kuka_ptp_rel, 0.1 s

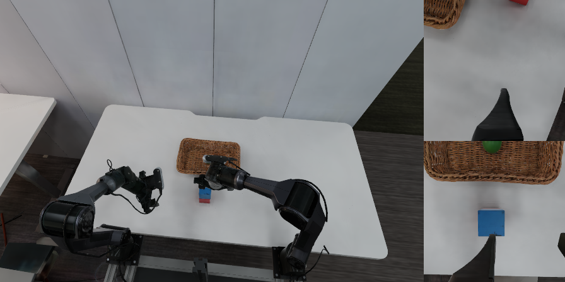R joints 61 102 -71 -20 58 70, 228 -20 172, 26 0 -97, 1 -100 0, 79. L joints -4 75 -25 -28 39 87, 181 225 126, 11 -30 -95, -94 -34 0, 67. Camera -174 -25 1059, 57 3 -82, 7 -100 1

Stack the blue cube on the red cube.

END
